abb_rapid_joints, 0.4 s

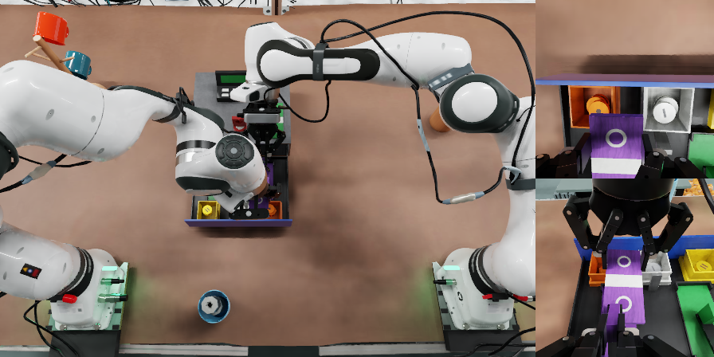R joints 16 69 58 -67 -16 91 -116, 303 43 121, -70 0 -72, 1 100 -1, 13. L joints -20 16 -44 -140 29 155 91, 200 55 96, 5 -9 -99, 1 100 -9, 54. Camera -99 22 1033, 36 1 -93, 0 -100 -1
T_ROB_R: MoveAbsJ [15.5,68.8,58.0,-67.4,-15.9,91.4,-115.7], vmax, fine, tool0;
T_ROB_R: g_MoveTo 12.8;
T_ROB_L: MoveAbsJ [-20.0,15.7,-44.4,-140.3,29.4,155.0,91.0], vmax, fine, tool0;
T_ROB_L: g_MoveTo 54.5;

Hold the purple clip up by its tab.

T_ROB_R: MoveAbsJ [15.2,68.4,58.3,-67.8,-15.7,91.4,-115.4], vmax, fine, tool0;
T_ROB_R: g_MoveTo 0.0;
T_ROB_L: MoveAbsJ [-22.9,19.5,-40.5,-137.1,34.0,155.2,88.0], vmax, fine, tool0;
T_ROB_L: g_MoveTo 14.0;
